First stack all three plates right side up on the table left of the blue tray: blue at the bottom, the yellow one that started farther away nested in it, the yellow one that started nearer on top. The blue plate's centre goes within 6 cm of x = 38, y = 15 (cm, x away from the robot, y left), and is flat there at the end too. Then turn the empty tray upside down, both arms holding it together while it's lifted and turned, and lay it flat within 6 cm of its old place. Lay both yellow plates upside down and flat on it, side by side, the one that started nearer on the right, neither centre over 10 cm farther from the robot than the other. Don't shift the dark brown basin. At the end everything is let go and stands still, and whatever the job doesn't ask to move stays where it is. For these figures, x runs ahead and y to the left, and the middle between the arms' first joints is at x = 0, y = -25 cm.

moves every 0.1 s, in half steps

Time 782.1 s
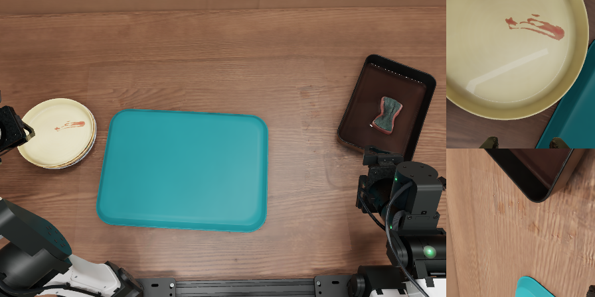C570 R570683310497565576502576435069 L395681323513593534588473540026

L411508483509496490500
L411506485508496492500
L413510485508496492500
L420512490508498492500
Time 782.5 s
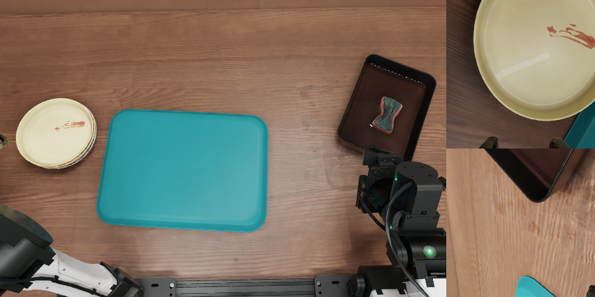C570 R570683310497565576502576435069 L383681319514592537584469544026

L428514490508498492500
L440514495506498494500
L454522503506500496500
L463530510506500496500
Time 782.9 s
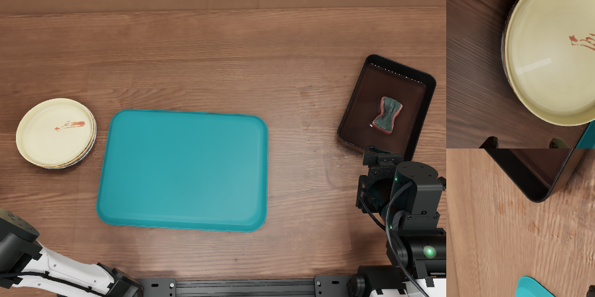C570 R570683310497565576502576435069 L376681317515591539583467545026

L471534510504500496500
L471536510
L474534507
L480538507502500494500
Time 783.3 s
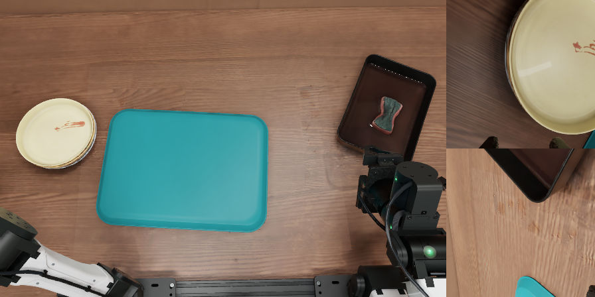C570 R570683310497565576502576435069 L374683318514591540583467545026

L484542507502500494500
L485544509500500494500
L490544505498500492500
L490538503498500492500
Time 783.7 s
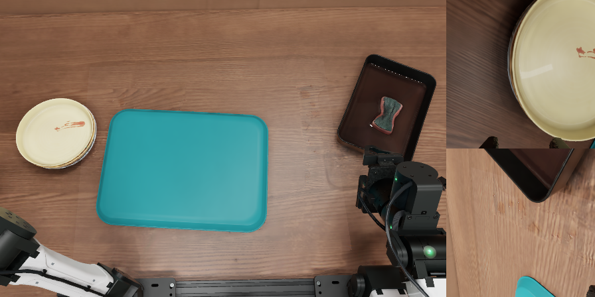C570 R570683310497565576502576435069 L374684318514590541583467545026

L492536504498500492500
L492536504500500492500
L492534504500500492500
L492534504500500492500
L492528502498500494500
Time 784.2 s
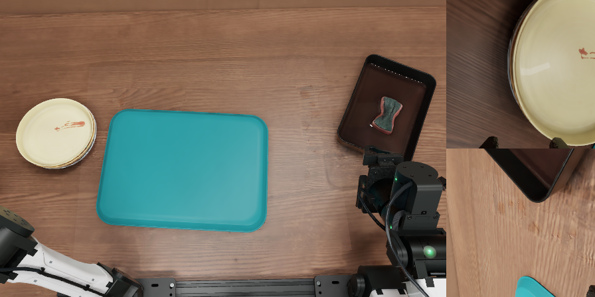C570 R570683310497565576502576435069 L373687319517590540582465545026

L494516500
L494504500
L496498500
hold
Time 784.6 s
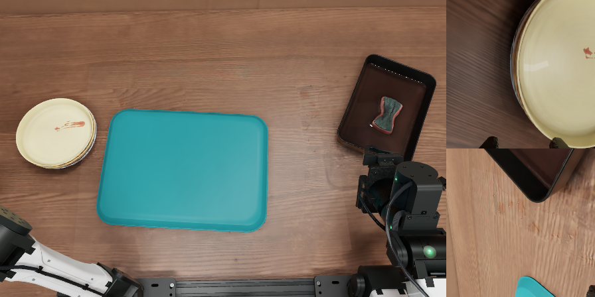C570 R570683310497565576502576435069 L373689319517590540582464545026

hold
hold
L500512508498502500500
L499524514494502498500
L505548526486506493500
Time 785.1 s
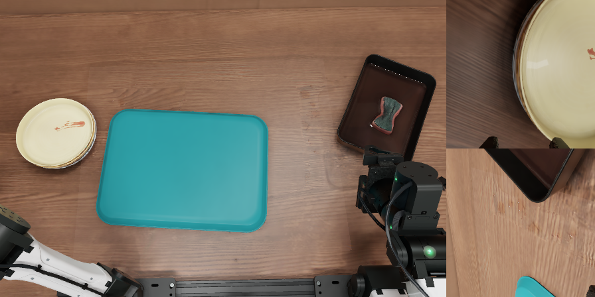C570 R570683310497565576502576435069 L372692319519590539581463545026

L506562536482506493500
L506552536484506497500
L510542533488504499500
L505532526492502504500
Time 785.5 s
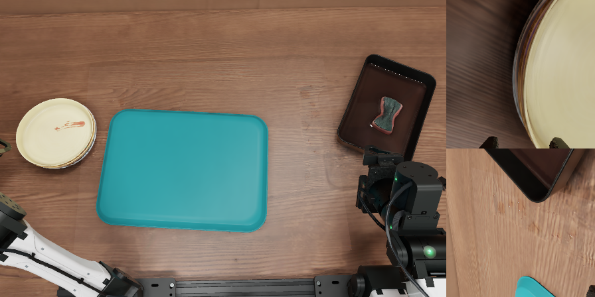C570 R570683310497565576502576435069 L374702324525591532581462544026

L503528524494500506500
L507528520494500504500
L511528515492500502500
L514528509492500500500
